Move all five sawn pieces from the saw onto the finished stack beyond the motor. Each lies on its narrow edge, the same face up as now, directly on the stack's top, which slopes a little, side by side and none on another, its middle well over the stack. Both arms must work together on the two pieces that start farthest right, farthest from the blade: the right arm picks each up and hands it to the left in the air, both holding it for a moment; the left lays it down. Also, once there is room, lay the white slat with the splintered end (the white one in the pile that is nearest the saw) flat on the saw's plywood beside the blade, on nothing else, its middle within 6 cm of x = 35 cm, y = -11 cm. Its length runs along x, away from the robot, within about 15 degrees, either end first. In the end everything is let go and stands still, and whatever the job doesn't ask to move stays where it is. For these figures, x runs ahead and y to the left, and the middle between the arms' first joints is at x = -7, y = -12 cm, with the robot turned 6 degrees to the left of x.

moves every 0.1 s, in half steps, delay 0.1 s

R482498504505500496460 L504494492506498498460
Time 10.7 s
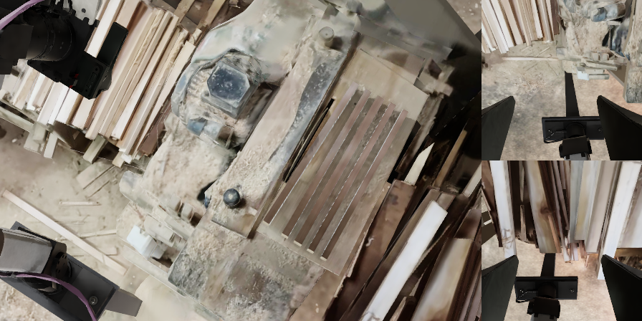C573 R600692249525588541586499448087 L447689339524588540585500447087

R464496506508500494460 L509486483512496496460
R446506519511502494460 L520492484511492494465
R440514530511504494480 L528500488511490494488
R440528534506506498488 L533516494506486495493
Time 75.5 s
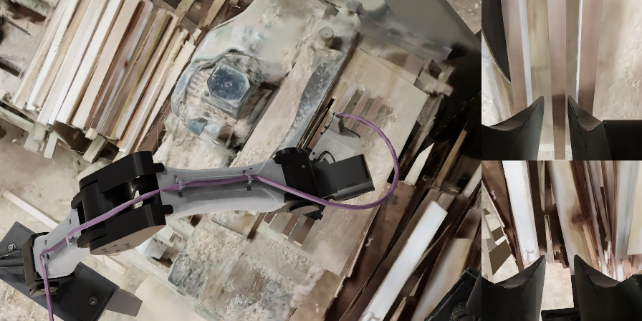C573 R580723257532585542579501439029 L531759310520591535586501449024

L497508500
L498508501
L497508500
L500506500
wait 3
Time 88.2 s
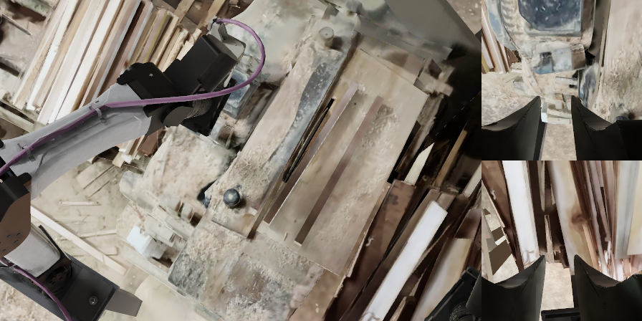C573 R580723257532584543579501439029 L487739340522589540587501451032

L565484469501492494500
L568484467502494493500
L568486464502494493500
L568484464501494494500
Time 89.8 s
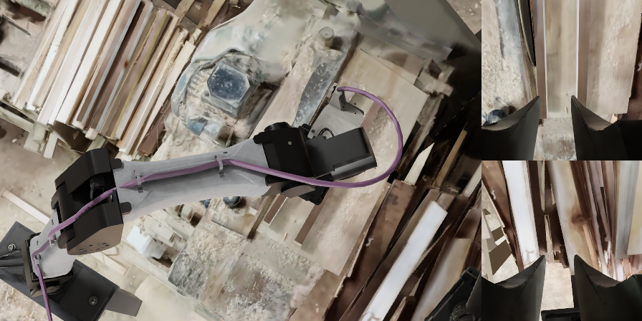C573 R580723257532584543579501439029 L531738311525590535585497448032

L555522482501494492500
L550526486502494493500
L531528491502496496500
L516524498502496496500
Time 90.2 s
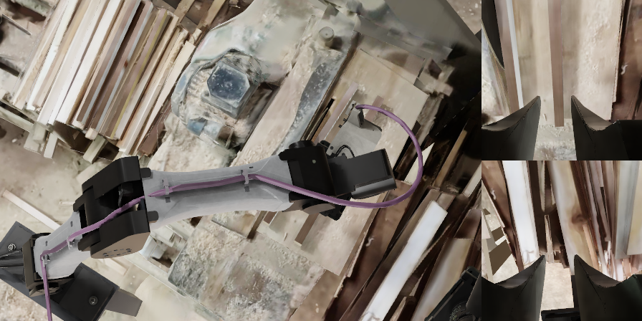C573 R580723257532584543579501439029 L538744306525590535585496448032

L505522503
L494528502501496502500
L487532500499496506500
L493526501
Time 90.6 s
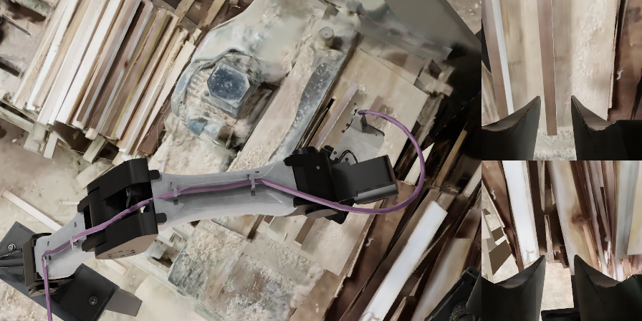C573 R580723257532584543579501439029 L540747306527590535585495448032

L493526501
L492530499
L492530499
L492530499
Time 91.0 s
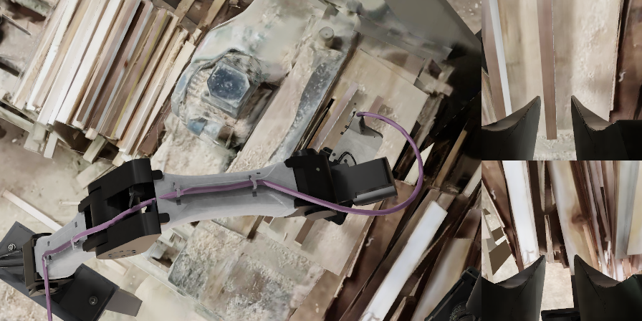C573 R580723257532584543579501439029 L540749306527590535586495449032

L493524501
L491518502
L493514501
L494514502
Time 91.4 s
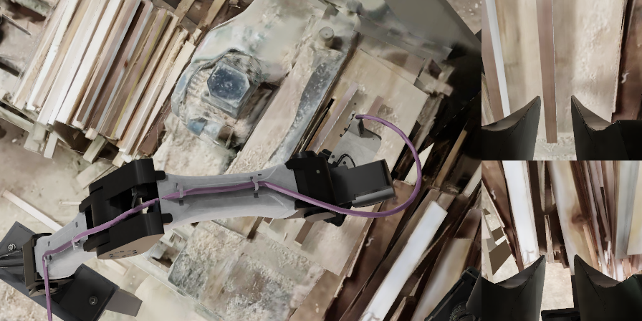C573 R580723257532584543579501439029 L540751306526590535586495449032

L494512502
L494512502
L494512502
L494512502
L494512502
L494512502
L494508502
L497504502
hold
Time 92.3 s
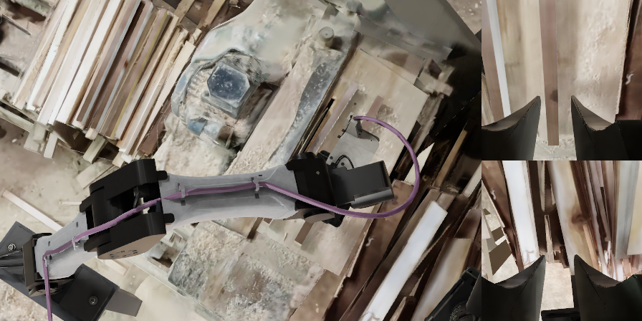C573 R580723257532584543579501439029 L539752306525590535586496449032

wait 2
L498506501500500503500
L498512501
L500514500
L500512500498500504500
L497514500
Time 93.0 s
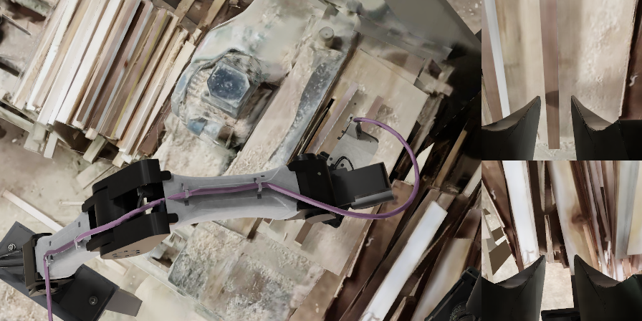C573 R580723257532584543579501439029 L539754306524591535586497449032

L500512500
L499510498500500503500
L497512500
L497514500498500504500
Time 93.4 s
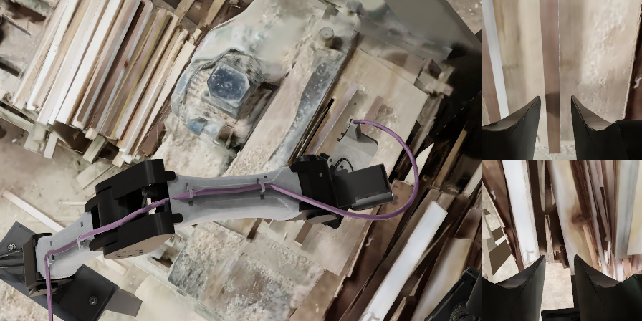C573 R580723257532584543579501439029 L538757306522591535586498449032

L497514500
L497516500498500504500
L497512500
L500508500
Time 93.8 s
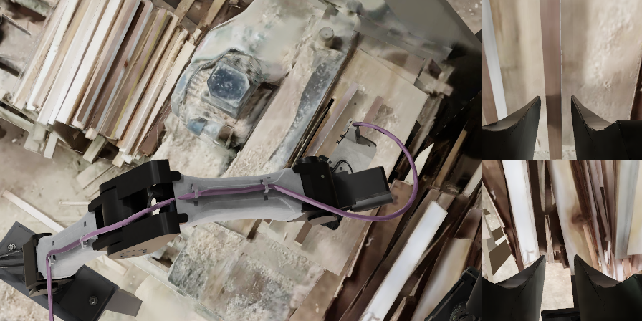C573 R580723257532584543579501439029 L538759306520592534586500449032

L500502500
hold
hold
hold
L500500500498500501468
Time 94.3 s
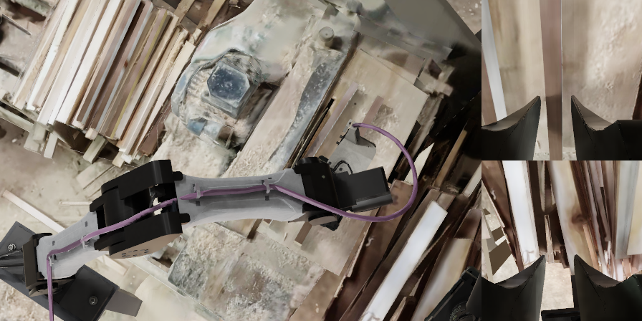C573 R580723257532584543579501439029 L538760306520592534586500449032

L500500500498500501468
L500498500500500500485
L500498500500500500486
L500498500498500501486
hold
L508458501501500492490
L515416503502500480490
L515398503504500476490
L518382504505500473490
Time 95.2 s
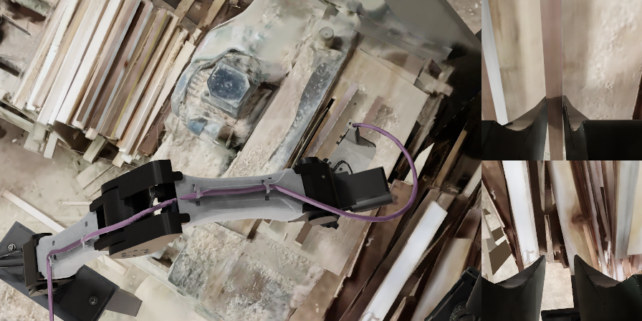C573 R580723257532584543579501439029 L538759306520592534586500449014

L491374520505498481490
L462380535505498491490
L448388547504498489490
L443396558505498483490
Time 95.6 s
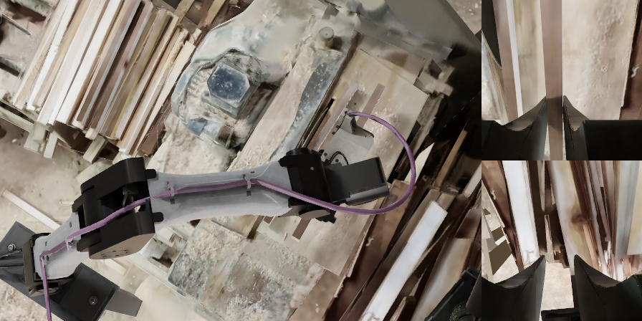C573 R580723257532584543579501439029 L535747307523591536587497450014

L452418546503500485490
L450442540503502488490
L443462538503504490490
L431468545502504493490
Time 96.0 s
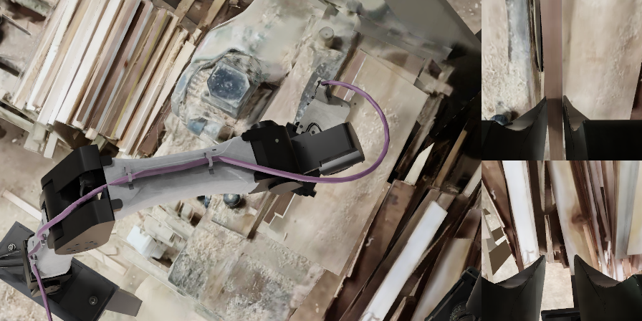C573 R580723257532584543579501439029 L526740316526589538588495453014

L429462551504504492490
L430460550504504492490
L430462547504504492490
L454464532504506492490
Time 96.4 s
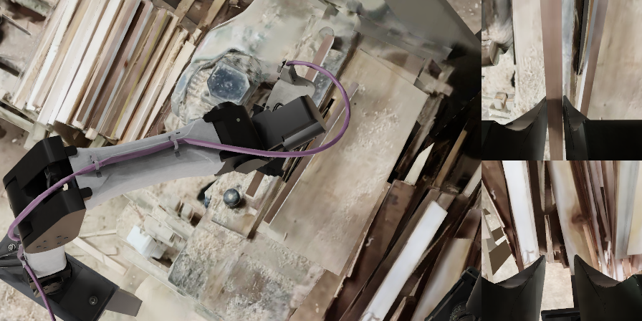C573 R580723257532584543579501439029 L513740324524589540589496455014

L454466532504506492490
L449468535504506492490
L434468545504504492490
L455466533505506491490
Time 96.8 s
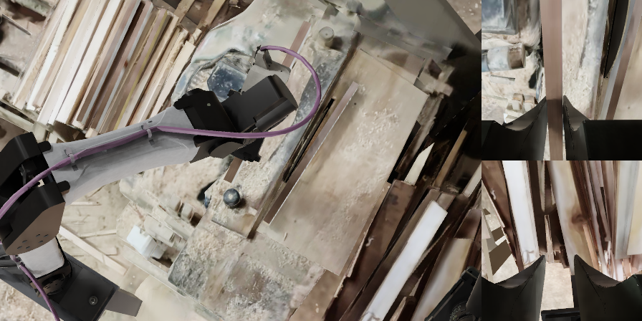C573 R580723257532584543579501439029 L504740330523588541590496457014

L456466532507508492490
L450468534507508492490
L440470540505506493490
L435468547507504492490
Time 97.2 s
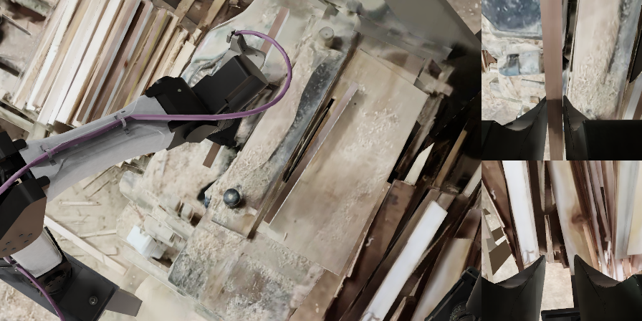C573 R580723257532584543579501439029 L495740337523588542591497458014

L438468547508506491490
L446470538507508492490
L444470539508508494490
L443470540508508494490
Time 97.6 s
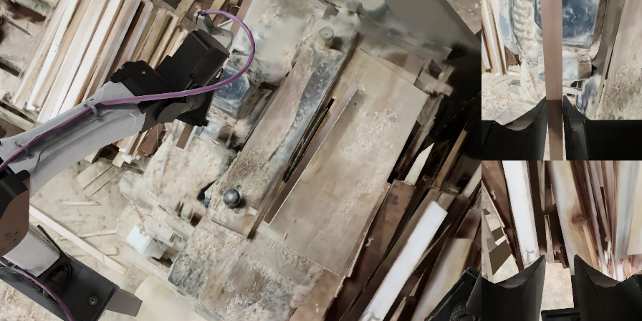C573 R580723257532584543579501439029 L483739345521587544592498460014

L449470535508508494490
L449470538508508494490
L445470541509508493490
L452470536509508493490
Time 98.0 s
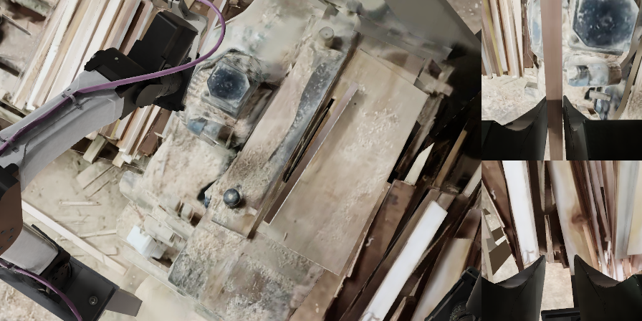C573 R580723257532584543579501439029 L473739352520587546592499462014

L454474542508508494490
L457478549507510492490
L458480554505508493490
L455482556506508495490
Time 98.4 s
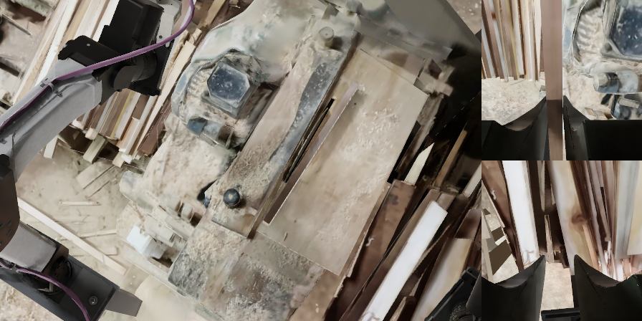C573 R580723257532584543579501439029 L463740359519586547593499464014

L455480559508510494490
L458470556512510493490
L456470560514508492490
L453476560515508493490
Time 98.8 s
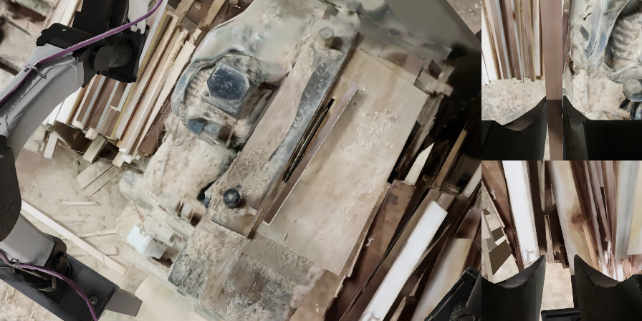C573 R580723257532584543579501439029 L452742366517587546594500465014

L452482561513508494490
L449490558512508496490
L449496558511510494490
L446498561511510494490
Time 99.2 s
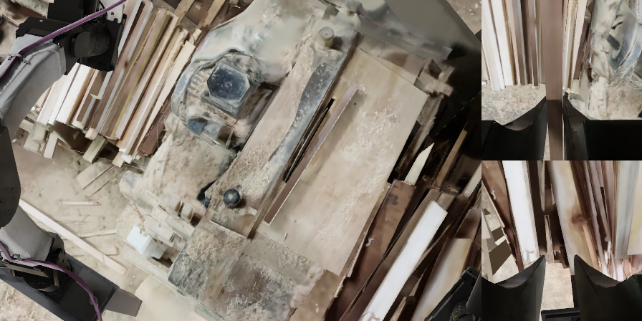C573 R580723257532584543579501439029 L441745372516586548594501467014

L466488550511510494490
L472494548512510496490
L469502550512512496490
L455516553510510497490
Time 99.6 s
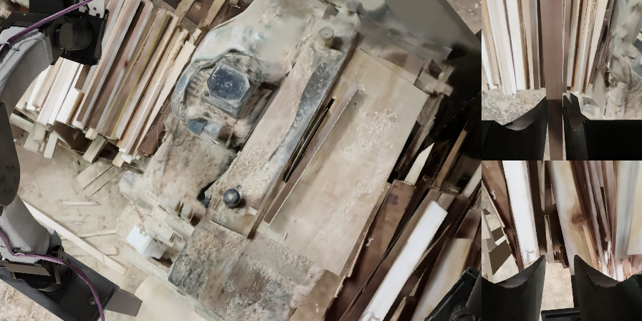C573 R580723257532584543579501439029 L433750378516586548594501467014

L465508543510510497490
L473514540510510497490
L475522540510510497490
L466542535505510496490
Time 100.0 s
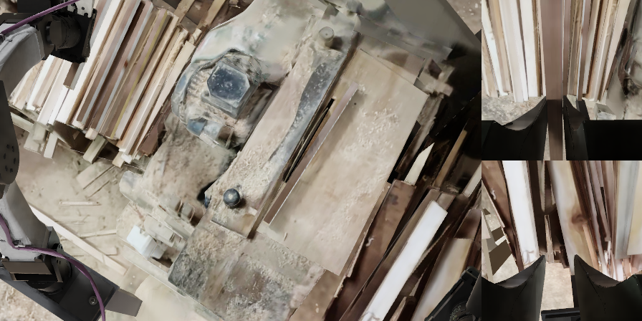C573 R580723257532584543579501439029 L426758382515586549594502467014

L473534524502508496490
L476536519505508496490
L479536522506510495490
L473554511502508496490
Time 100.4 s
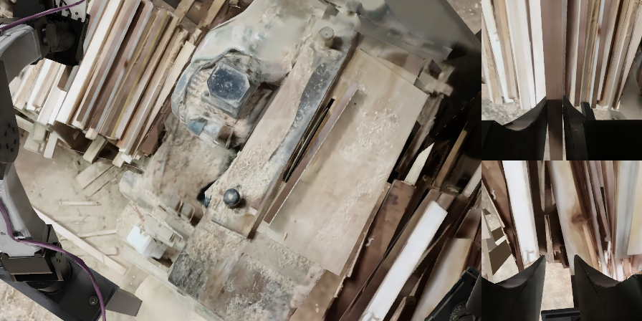C573 R580723257532584543579501439029 L420767385514586548594503466014

L479552499496508495490
L482554499499508496490
L483554508502508496490
L481562508502508496490
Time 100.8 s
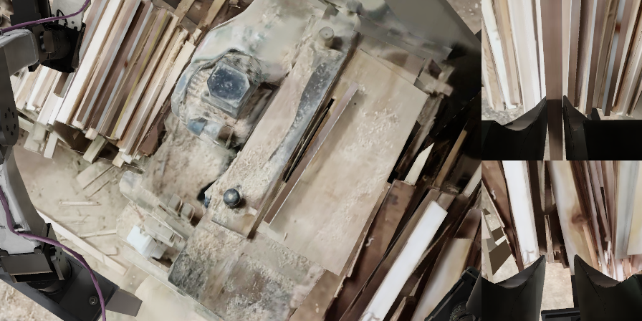C573 R580723257532584543579501439029 L415777386514587547594503466014

L483574498499508496490
L488574497501508494490
L492568496501508494490
L497566492502508493490
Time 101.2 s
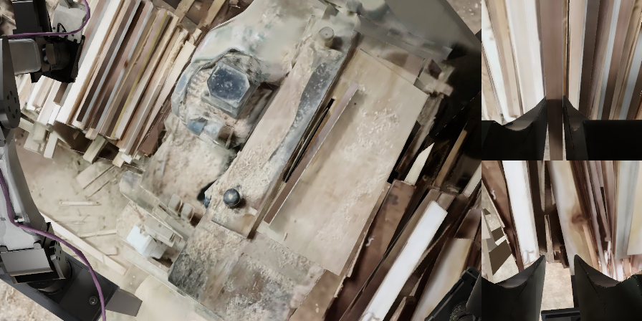C573 R580723257532584543579501439029 L411791386513588546594504466014

L502560493502506493490
L504550492502506493490
L505542493502506493490
L505532496502506493490
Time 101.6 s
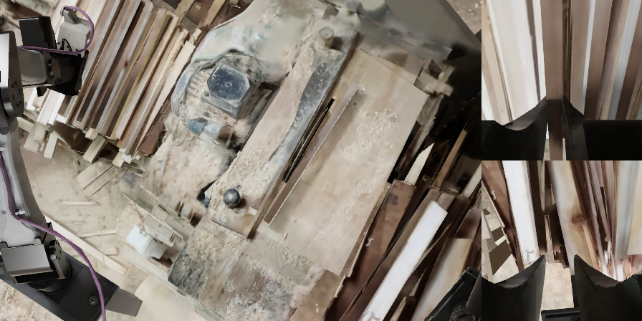C573 R580723257532584543579501439029 L410802384513588546594504466014

L504524499502506493490
L504516499502506493490
L501516494500504497490
L498516494
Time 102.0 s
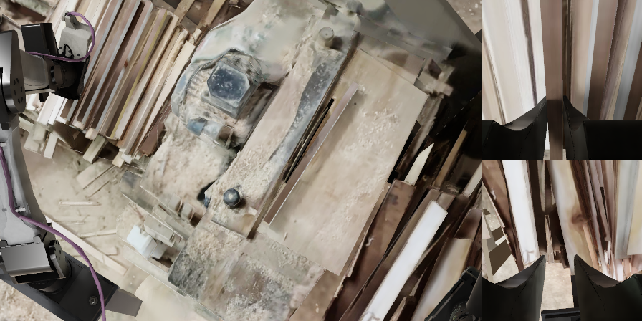C573 R580723257532584543579501439029 L410805384514587547594504465014

L494520492498502501490
L501520492
L507520492499504498490
L512520493
L511520494
L507520492
L508520494
L507520492
L507520492
L507520492
L507520492
L507520492
R498504501500500500526 L503510495497500500520
R497506505500498500526 L499500498500500500520
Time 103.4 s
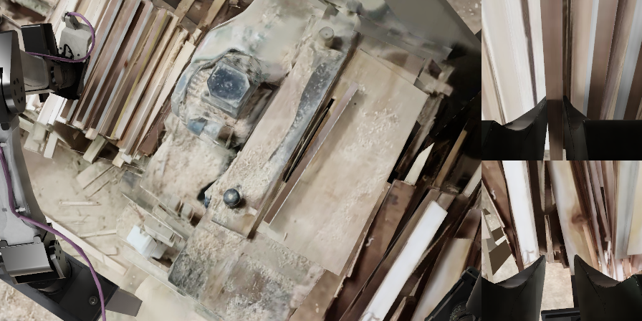C573 R580723257532584543579501439035 L410805384514587547594504465015

R495508507498498501514 L498474514506500501517
R493510508 L502444532513502500500
R492514509 L500418546521502501500
R492514509 L500412548521502501500
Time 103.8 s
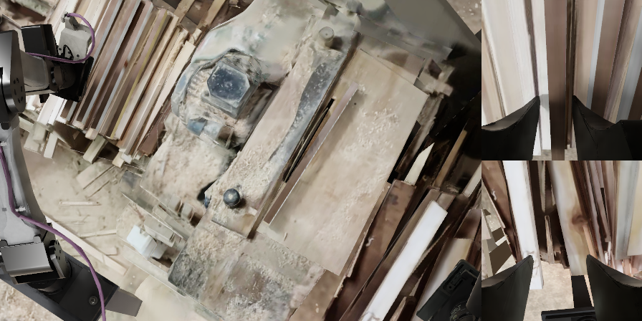C573 R580723257532584543579501439055 L410805384512587548594505466033

R489518512 L509400537518504501500
R487522513 L518396519512504498500
R484526515497498502500 L527388505509504498500
R486530514 L532382502509504498500
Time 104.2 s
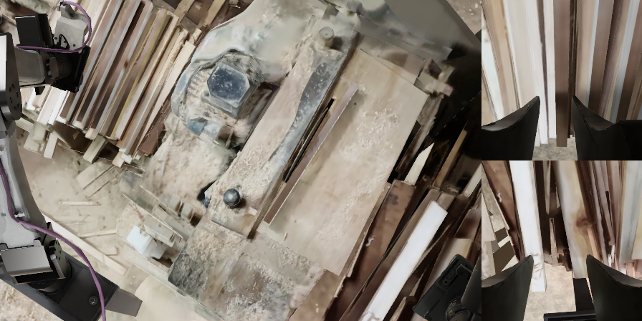C573 R579724260532584544580502440055 L410795386512585551594507466033

R489526509 L528404506510504497500
R489528509495500504500 L527406502509504498500
R486528511 L529406492506504498500
R486528511 L526412495506504498500
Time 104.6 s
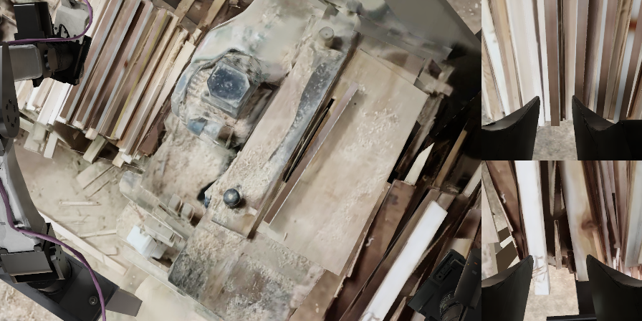C573 R578726262531584545580502441055 L414784384513586550593507464033

R486528508494498502500 L527398512513504497500
R489528509 L526394513513502497500
R487528510 L528384516515504496500
R489526506 L524398524516504498500
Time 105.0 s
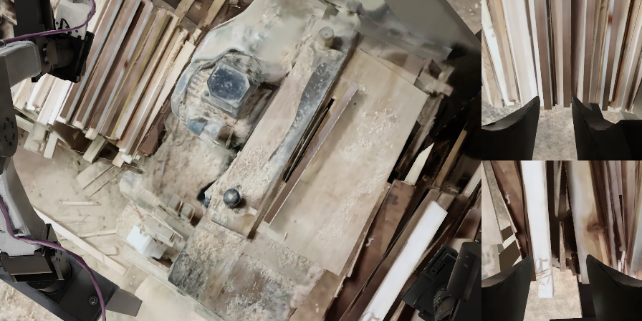C573 R576728264529584545581503442055 L418774381514586549593506463033

R489526506495500504500 L528396519516504498500
R489526509 L535392508513504497500
R486528511 L540384502513504497500
R483530511495498504500 L547380504518504496500
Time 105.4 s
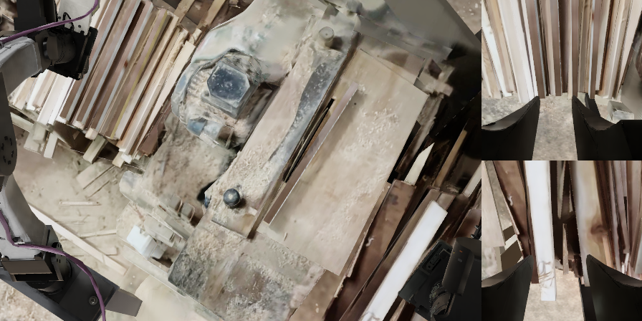C573 R576729266529584545581503442055 L422764378515587547592505461033

R485532510495498504500 L550382499516502495500
R486532508495498504500 L554386491513502494500
R487528506494498502500 L540406502515502496500
R482528504495498504500 L543412499515502496500
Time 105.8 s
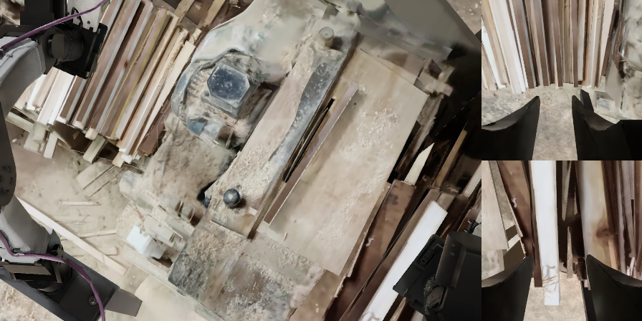C573 R574732268528585545582504443055 L430753374517587547591504459033

R478528507497496505500 L550414486512502496500
R476530509496496508500 L563408476511502494500
R479528506496496508500 L548416490515500493500
R481528505496496508500 L546430484512500493500
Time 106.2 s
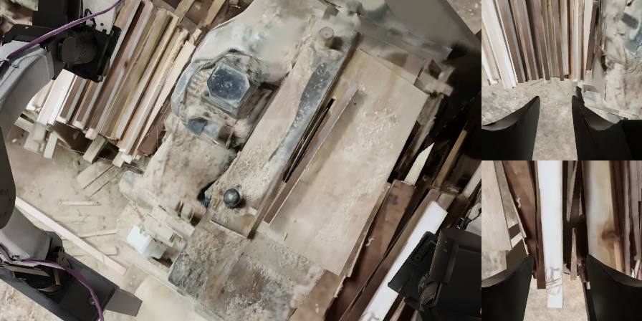C573 R573733269526585546583505444055 L438747368518587546590504457033

R481530505495496507500 L549446469506500495500
R482532506495496507500 L560452453502502496500
R481534505495496507500 L567454449503502495500
R481534505495496507500 L566458448503500495500
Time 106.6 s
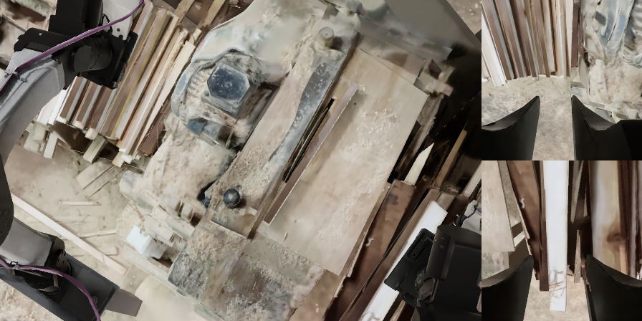C573 R572736271525585547583506445055 L446742363520587545589503455033

R481530505495496507500 L554464455503498495500
R485532504494498502500 L554470455501496494500
R490534503494500499500 L557474452501496494500
R493530501494502499500 L549476459502498496500
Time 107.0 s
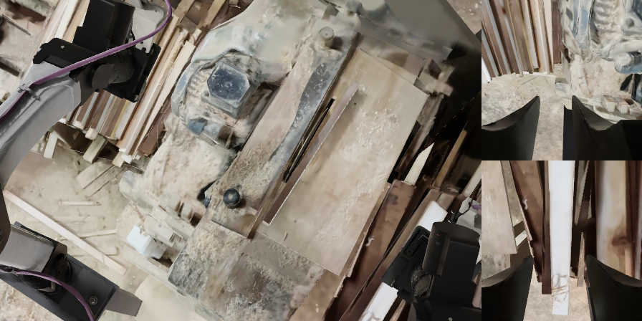C573 R571738272523585547584507446055 L456739355521588543588502453033

R493532498494502499500 L549476459503496495500
R494532499 L552478453503496495500
R493530498494502499500 L545478460503498495500
R492530496493502501500 L550482463501496494500
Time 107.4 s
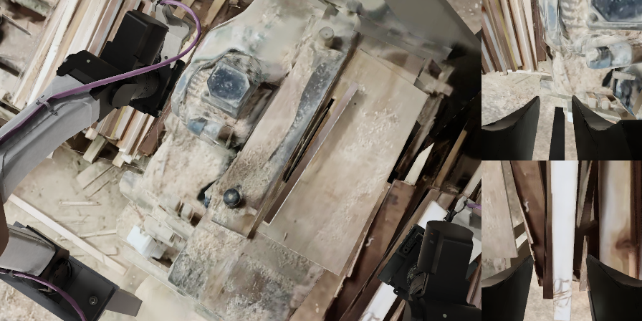C573 R570740273524585547584507446055 L466739348522588542587502452033

R492530499494502499500 L556486468499496496500
R493528498 L556486474
R493530495494500499500 L560482473499498496500
R495530497 L566474471501496494500
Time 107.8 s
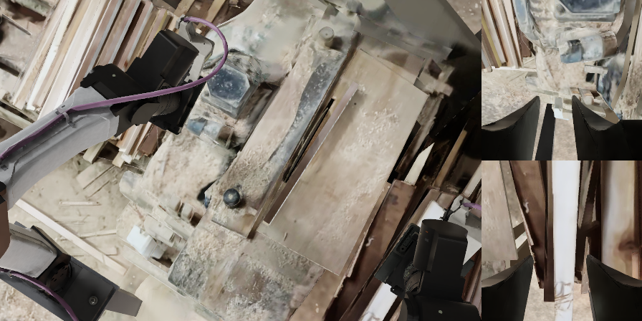C573 R570742274524585547584506445055 L474740341521589540587501451033

R493528498494500499500 L563470476504498492500
R493528495493500501500 L566470473504496492500
R493528495494500499500 L566472468502496493500
R493528495 L563472470502498493500
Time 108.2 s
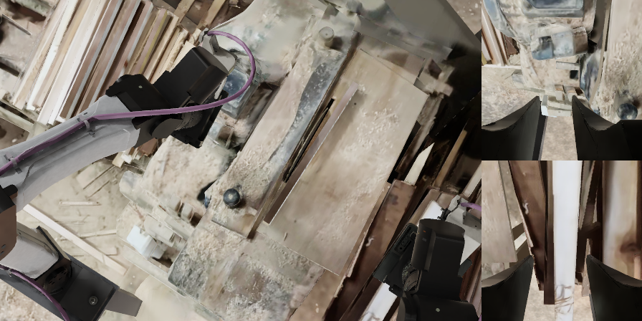C573 R570744274524585547584506446055 L484740335522590538586500450033

R493528495 L566472468504496492500
R493528495493502501500 L571472467504496492500
R495526494493502501500 L570472465502498493500
R495526494 L571472464501496492500
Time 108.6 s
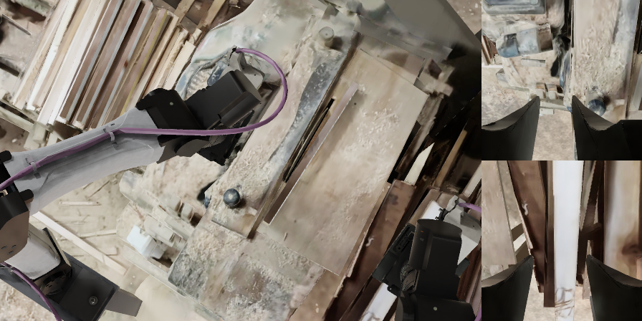C573 R570745274524585546584506445055 L494739327523590537586500448033

R495524494 L573472463501496492500
R495526494 L577472459501498492500
R495526494 L579478458501498492500
R494526492 L579482458501498492500
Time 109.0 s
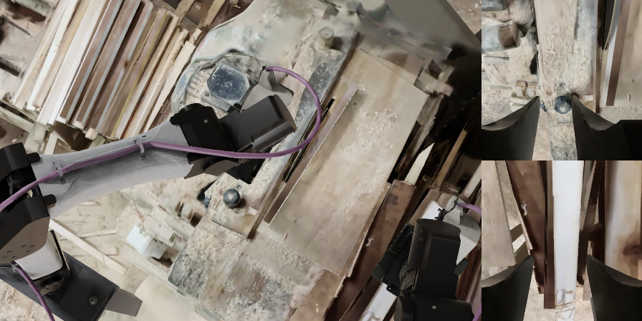C573 R569746275524585546583506445055 L505739320523590536585499447033

R494524492 L579484455501498492500
R495522494 L554482472501496492500
R495522494 L554496478501496489500
R495522494 L555506482501496489500
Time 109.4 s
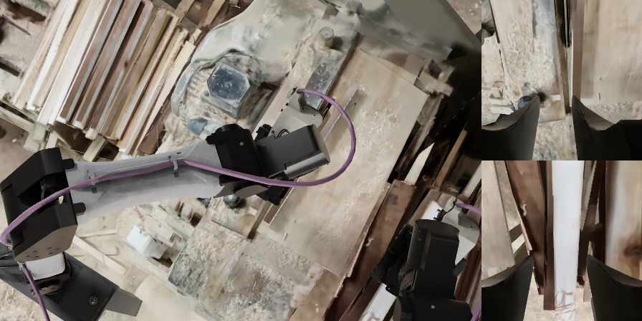C573 R569747275524585546583506445055 L515741312524591535584498446033

R495524494 L559512481501498489500
R495522494 L540516483502498493500
R494522492 L524512491501498494500
R494520492 L513510500
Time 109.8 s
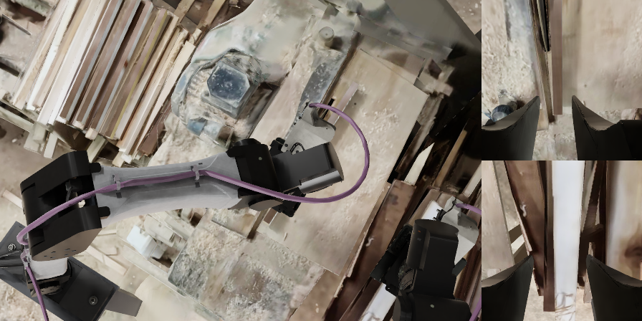C573 R569748275524586546583506445055 L520746309526590535584497446033

R494520492 L504514499502498499500
R495520494 L496520495
R495520494 L495520494
R497516492 L496516495500500503500
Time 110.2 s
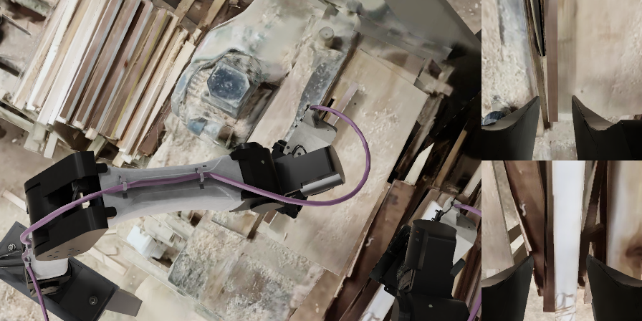C573 R569749274524586545583506445055 L521749309526590535585496447033

R499512496 L498514497
R498512497 L499514498
R498512497 L499514498
R498512494 L499510498
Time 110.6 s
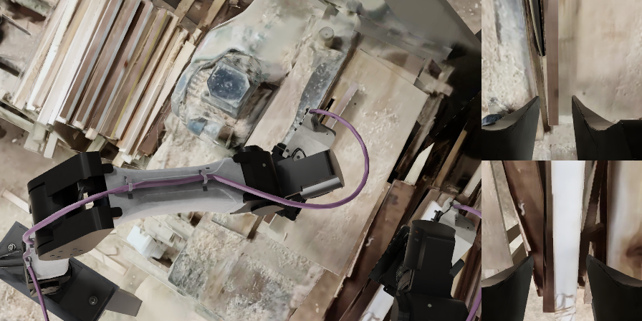C573 R569749274524586545583506445055 L521751308526590535585496447033

R498512494 L499506498
R496510495
R498510497
R498510497
R498510497
R498510497
R498510497
R498508497
